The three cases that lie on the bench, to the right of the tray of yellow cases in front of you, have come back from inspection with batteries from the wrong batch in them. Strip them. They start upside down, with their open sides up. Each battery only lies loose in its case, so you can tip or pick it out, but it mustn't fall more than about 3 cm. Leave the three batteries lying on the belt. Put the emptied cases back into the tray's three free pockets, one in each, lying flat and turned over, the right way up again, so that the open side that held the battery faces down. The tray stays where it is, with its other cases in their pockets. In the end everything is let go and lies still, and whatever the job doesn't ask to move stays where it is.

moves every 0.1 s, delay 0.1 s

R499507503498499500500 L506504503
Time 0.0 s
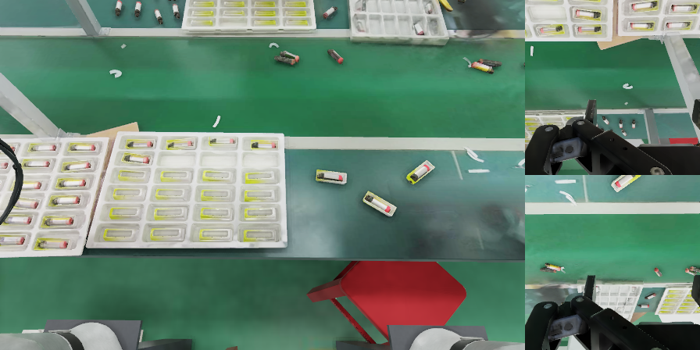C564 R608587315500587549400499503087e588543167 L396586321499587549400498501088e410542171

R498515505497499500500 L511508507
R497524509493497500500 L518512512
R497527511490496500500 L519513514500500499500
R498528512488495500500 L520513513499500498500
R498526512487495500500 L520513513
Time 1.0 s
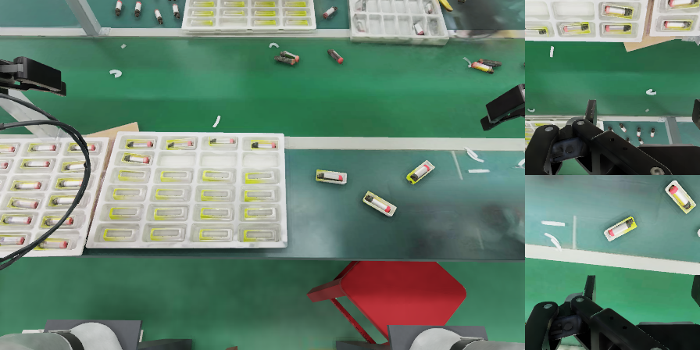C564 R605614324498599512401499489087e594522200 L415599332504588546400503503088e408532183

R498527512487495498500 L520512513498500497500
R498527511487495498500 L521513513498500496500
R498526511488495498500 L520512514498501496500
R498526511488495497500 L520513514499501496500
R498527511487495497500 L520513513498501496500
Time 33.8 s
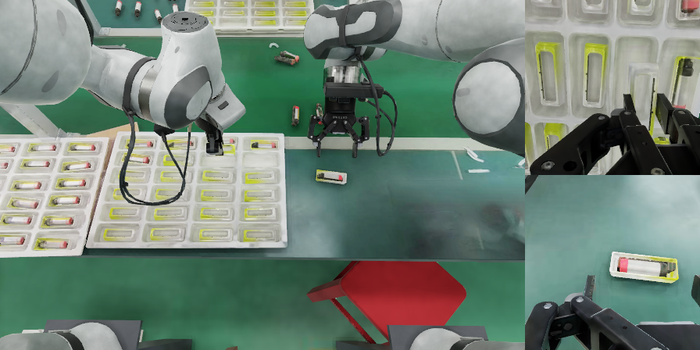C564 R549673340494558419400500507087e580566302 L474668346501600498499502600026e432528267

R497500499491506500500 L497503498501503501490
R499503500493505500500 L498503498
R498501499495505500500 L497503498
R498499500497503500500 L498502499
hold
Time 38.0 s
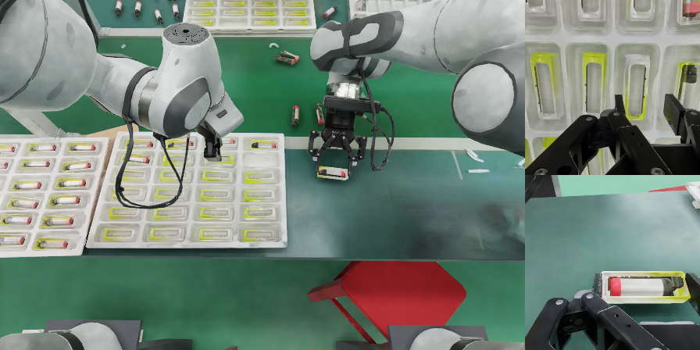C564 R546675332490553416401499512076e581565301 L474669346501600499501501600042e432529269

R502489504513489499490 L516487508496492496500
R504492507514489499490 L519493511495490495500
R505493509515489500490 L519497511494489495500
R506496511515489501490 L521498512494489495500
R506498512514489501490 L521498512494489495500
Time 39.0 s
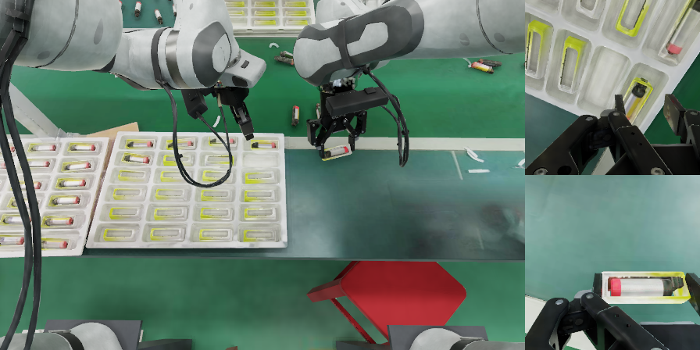C564 R549670345513589456405500470076e578541284 L494663357523596484464524590042e435536278

R505502513513489505490 L521498511495490495500
R505502513513489506490 L520498512494489495500
R505502513513489506490 L520498512494489495500
R504502512513489507490 L521498512494489494500
R504503512513489507490 L520498512494489494500
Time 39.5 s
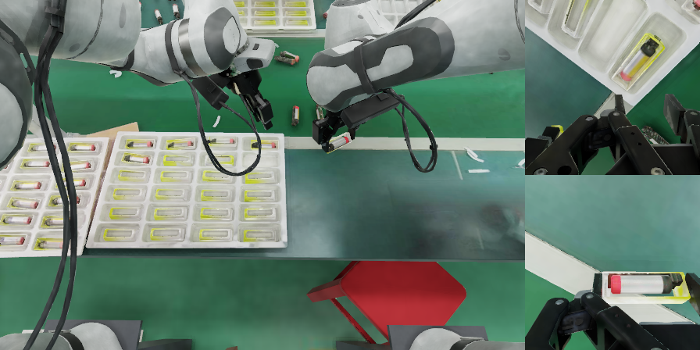C564 R551671352510598482413500451076e581534277 L506662363537591481449537578042e437541284

R505504513513490508490 L520498513494489495500
R505504513512489509490 L520498512495489495500
R504504513511489509490 L521498512495489495500
R503504513511489510490 L520498512495489495500
R502504513511489511490 L520498513494489495500
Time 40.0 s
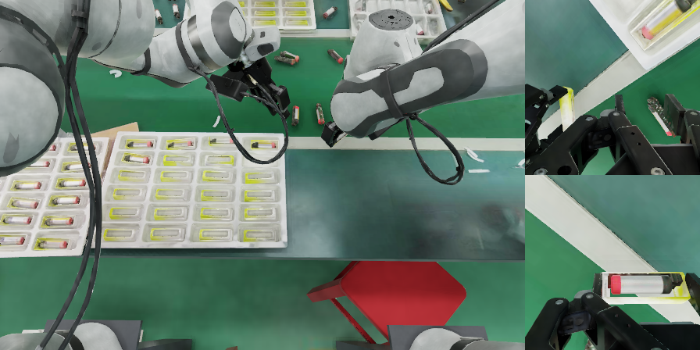C564 R553673360495600506426500433076e587532275 L516661370549585481439550562042e438547289

R502505513510489511490 L521498512494489494500
R502506513510489511490 L520498512495489494500
R501506514509489512490 L520498513495489495500
R502505513509489513490 L521498513495489495500
R502504514508489514490 L521498513494489495500
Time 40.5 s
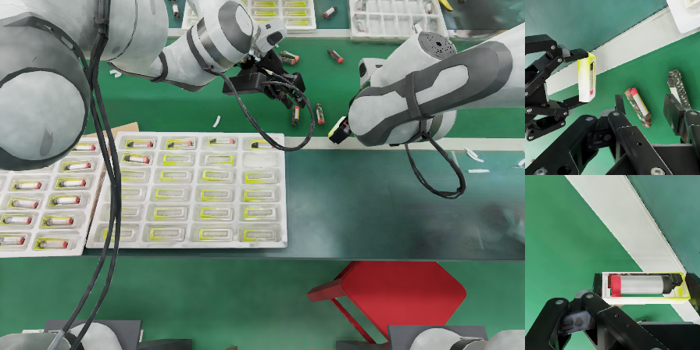C564 R554675366473594520441500419076e602537279 L528660376562577484434562542042e439553293

R501504514508489514490 L520498512494489495500
R501504515508489514490e559533510 L520498513495489495500
R501502515507488514490 L521499512495489495500
R500501514507488515490 L521502511495489495500
R502500515506488515490 L521504509495489495500
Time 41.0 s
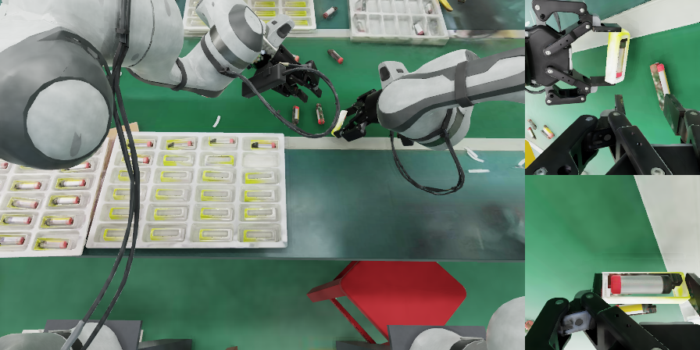C564 R555677373446581524460500408076e629553283 L538659382572569490434572521042e441559296

R503501515505489515490 L520505508495489495500
R501500515504489515490 L517506505495489495500
R501499515504489515490 L514506504496490496500
R501500509502493509490 L508504501498495498500
R502500508502493509490 L506503500499497499500
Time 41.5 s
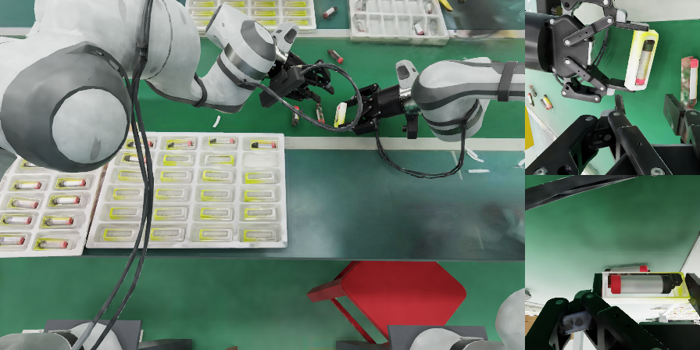C564 R557678379424563517477499403076e649576281 L546662385578562497438578504042e443564298

R498498508502491510490 L506503501499497499500
R502500510501493511490 L506505501
R505502507501493511490 L506505500
R500497506501491511490 L505504501
R501498507500493510490 L504504500
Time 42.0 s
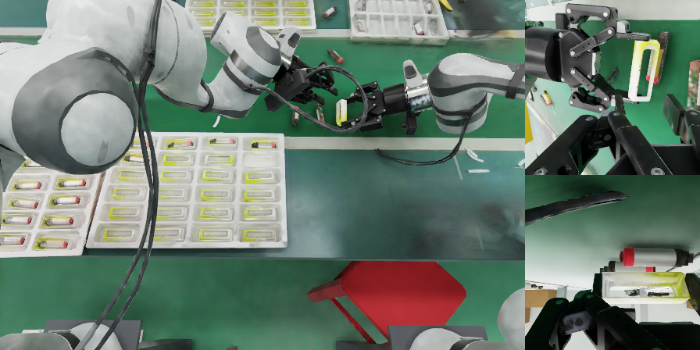C564 R556676382412548507492500400076e653590280 L549664385579561499439579502042e444566299

R503502508500495507490 L505504500
R500501506501495506490 L505503500
R500499505500497504490 L503502501
R501501503e496499504 L501502501
Re498495502
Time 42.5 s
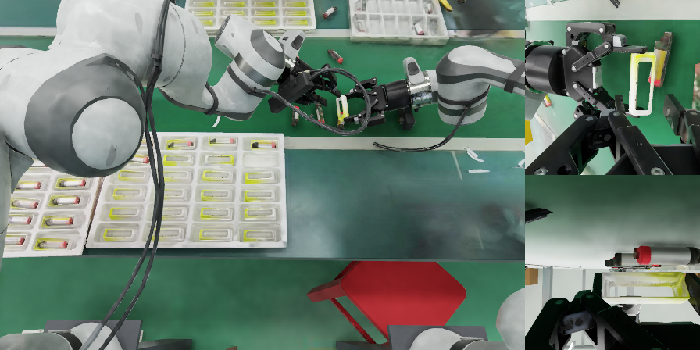C564 R557677384408540501499500400076e652598282 L551665385579561499439579502042e445568299

hold
hold
R501502500
hold
hold
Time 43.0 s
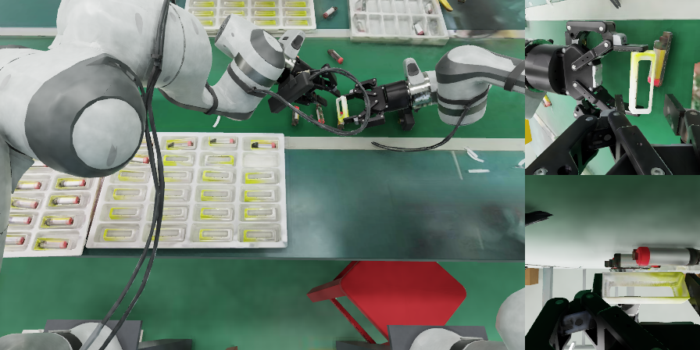C564 R557677384408540501499500400076e651596283 L551665385579562499438579502042e445568299

hold
R492491502
R485482504
R483481503
R487487501
R493493499
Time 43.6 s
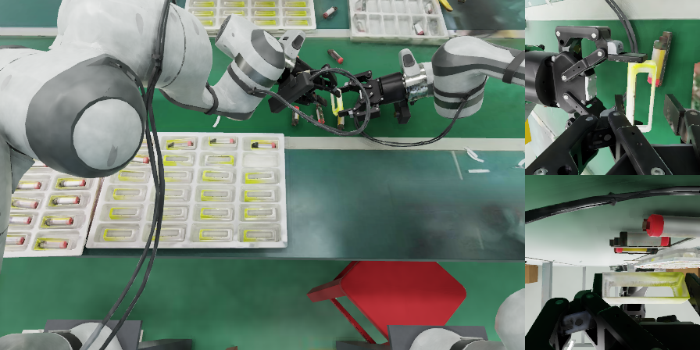C564 R551670386408540501499500400076e650594284 L551665385579562499438579502042e446568299

R495496499
R497498500e497492502
R499499500e497492502
hold
hold
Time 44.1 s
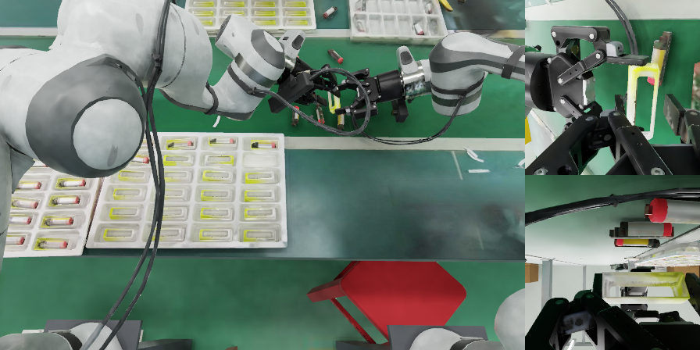C564 R550669386408540501499500400076e649592285 L551665385579562499438579502042e446568299

hold
hold
hold
L500500500499500499460
L500500500499500499460
L500500500500500499462
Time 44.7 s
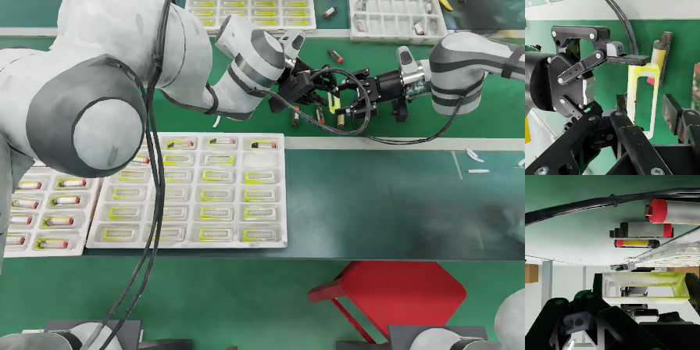C564 R550669386408540501499500400076e649592285 L551665385579562498438579501028e446568299

L500499500500500500472
L500499499500500500475
L500499499500500500475
R500500499500500500514 L500499499500500500475
R500499500500500500512
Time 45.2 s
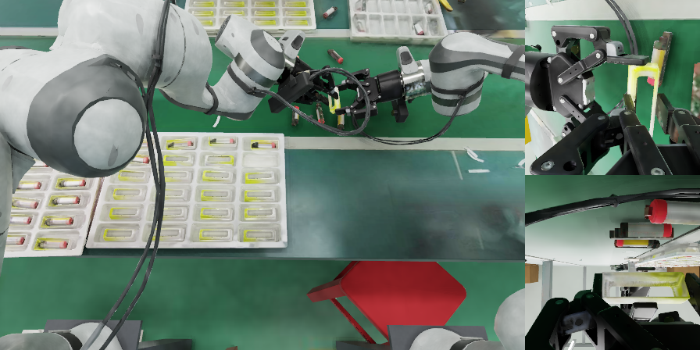C564 R550669386408540501499500400076e650591285 L551665385579561498439579501026e445568299

R507496500500500500512 L494495500
R513492500500500500507 L488491500
R519487499 L481489497501501500490
R520486499 L480490493501503501490
R518485499 L480494488503508504490
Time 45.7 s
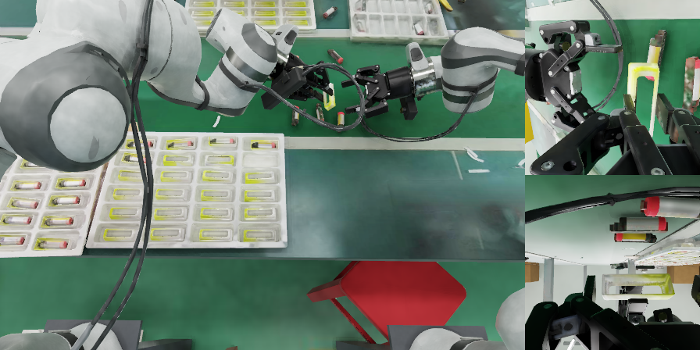C564 R557665386408540501498500400087e652589282 L544661384579562498438579503026e442563298

R517484499 L480497486505512506490
R516482499 L480499484506514507490
R515481499 L481502483507515508490
R514480500 L482503482507515508490
R513480500 L482503483507515508490
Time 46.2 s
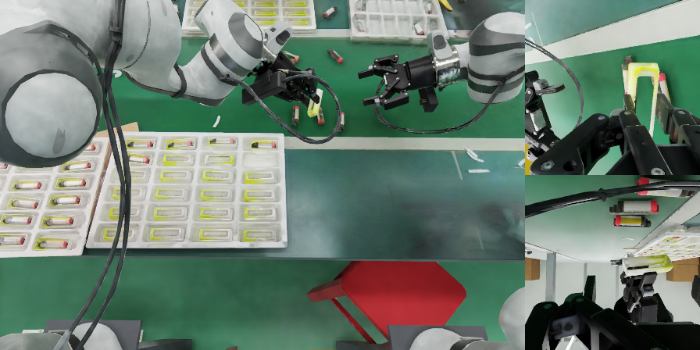C564 R565656386408540501498500400087e654584278 L535660376568572488433569530026e439555294

R512482499 L482503482507515508490
R511483499 L481502483507515508490
R506491500 L482503482507515508490
R501497500 L481503483507515508490
R498501500 L482503483507515508490
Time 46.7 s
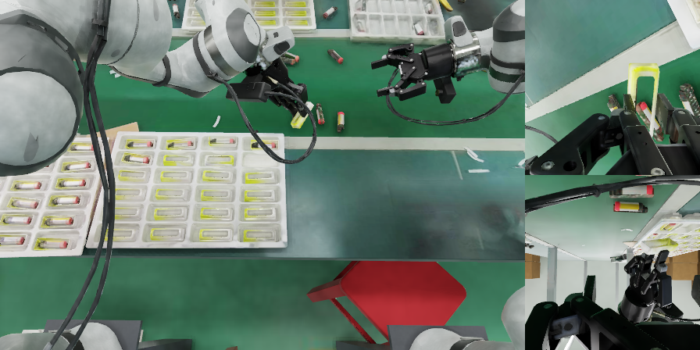C564 R570649385408540501499500400087e656580275 L525662367553582481438553557026e439549290

L482503483507514508490
L481503483507514508490
L481503484507515508490
L481502484508515508490
L481503483508514508490
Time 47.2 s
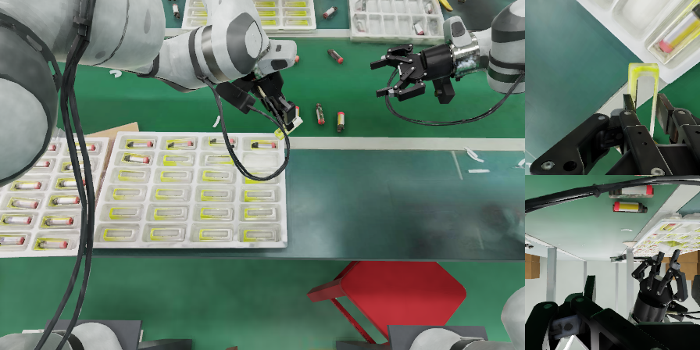C564 R569649385408540501499500400087e656580275 L516663358536591480451536579026e439542284

L481503483508514508490
L481504484507515508490
L483505486507515508490
L483506487508514508490
L486506489508514508490
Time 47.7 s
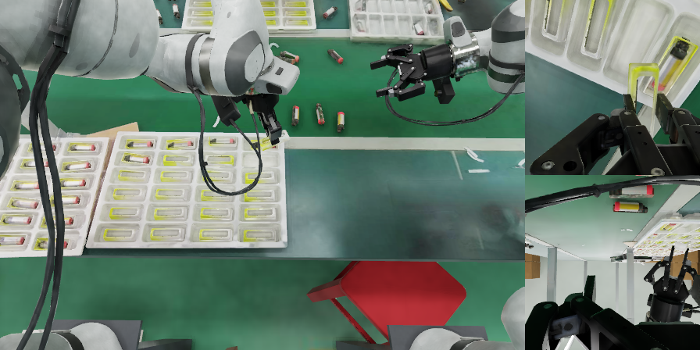C564 R569649385408540501498500400087e656581275 L507665350518597486472519594026e439537277

L488506491507514507490
L493504496505508504490
L493504497505508504490
L492504497506511506490
L495503497505508506490
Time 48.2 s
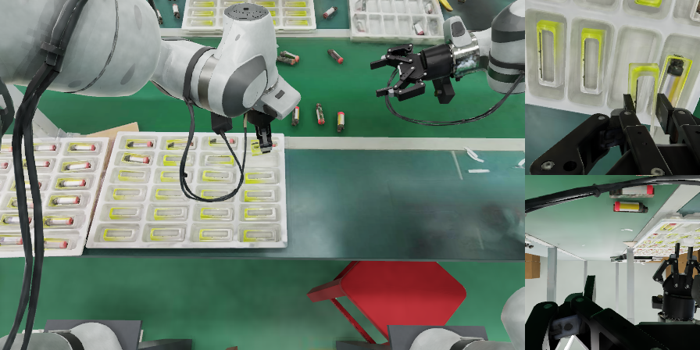C564 R569649385408540501498500400087e656581275 L503667347506600494492506599026e440534273

L496504497504506504490
L494504498504507504490
L495504498503506503490
L497503498502503502490
L495503499
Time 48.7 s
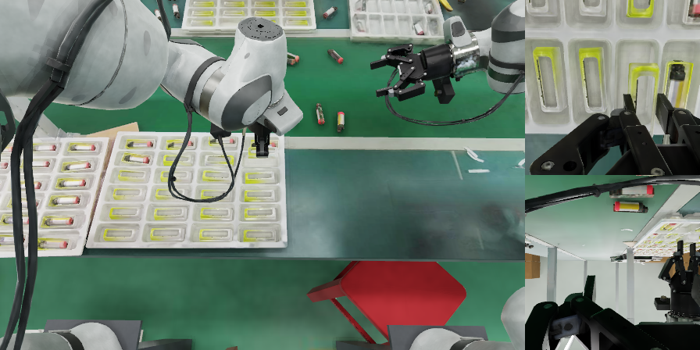C564 R569649385408540501499500400087e656581275 L502669345500600499502501600026e442534272

L496502499
hold
hold
hold
hold
L499504501
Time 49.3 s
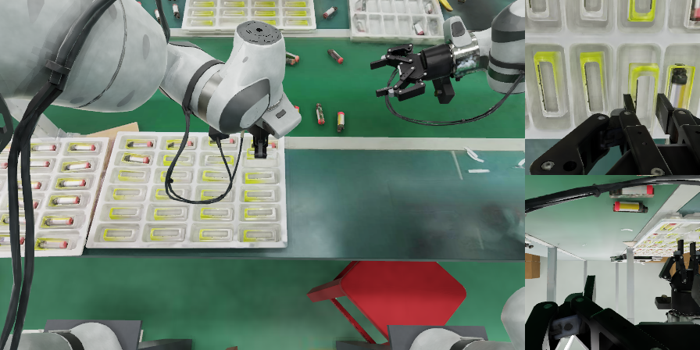C564 R569649385408540501499500400087e656581275 L501669345500600500502500600026e442534271

L500508501
L500510501
L501510501
L501505501
L501505501
